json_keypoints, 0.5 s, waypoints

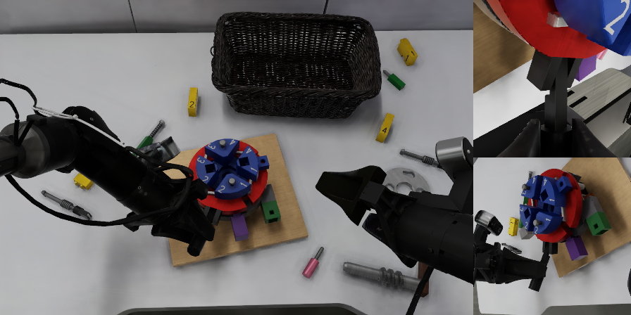R 195 -128 232, 57 56 -60, -15 -65 -75, 99. L 212 52 97, -26 -65 -71, 6 -75 66, 17. Camera -9 9 698, 50 -1 -87, -1 -100 1
{"right": {"points": [126.4, -194.4, 304.1, 204.3, -89.0, 276.4, 186.2, -166.4, 187.6]}, "left": {"points": [243.7, 130.2, 182.7, 213.3, 38.2, 109.4, 211.0, 66.2, 84.8]}}

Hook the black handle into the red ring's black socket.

{"right": {"points": [126.4, -194.4, 304.1, 204.3, -88.8, 276.4, 186.1, -166.7, 187.2]}, "left": {"points": [239.9, 130.5, 174.1, 213.7, 44.2, 94.4, 213.5, 59.0, 80.9]}}
